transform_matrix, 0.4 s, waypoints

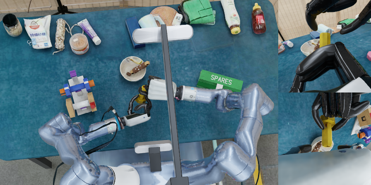R 377 -11 150, 40 43 -81, -15 90 41, 57, tips -9 87 127, -23 131 146, -25 79 89, -39 79 74, -58 82 68. L 358 17 106, 97 -21 -12, -23 -95 -20, 24, tips 3 97 119, 24 117 143, 24 77 86, 39 75 74, 56 75 66. Camera -133 70 1474, 35 -3 -94, -8 -100 0
right matrix: -0.906 -0.147 0.396 0.377 0.042 0.902 0.430 -0.011 -0.421 0.406 -0.811 0.150; gripper: 0.057; thumb: -0.009 0.087 0.127; index: -0.023 0.131 0.146; middle: -0.025 0.079 0.089; ring: -0.039 0.079 0.074; little: -0.058 0.082 0.068
left matrix: 0.069 -0.228 0.971 0.358 -0.216 -0.954 -0.209 0.017 0.974 -0.195 -0.115 0.106; gripper: 0.024; thumb: 0.003 0.097 0.119; index: 0.024 0.117 0.143; middle: 0.024 0.077 0.086; ring: 0.039 0.075 0.074; little: 0.056 0.075 0.066

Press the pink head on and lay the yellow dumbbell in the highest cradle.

right matrix: -0.982 0.094 0.167 0.375 0.127 0.971 0.203 -0.091 -0.143 0.220 -0.965 0.095; gripper: 0.064; thumb: -0.009 0.087 0.126
left matrix: 0.066 -0.237 0.969 0.357 -0.235 -0.948 -0.216 0.020 0.970 -0.213 -0.119 0.109; gripper: 0.000; thumb: 0.003 0.096 0.120; index: 0.024 0.116 0.143
